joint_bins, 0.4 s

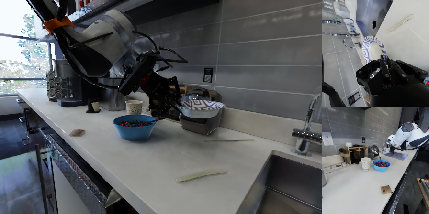R joints -46 -12 22 -147 -88 152 29, 466 -272 151, 32 -71 -62, -26 57 -78, 13. Camera -4 -442 262, 87 45 -21, 46 -89 3

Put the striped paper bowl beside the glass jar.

135 194 117 180 117 103 140 40
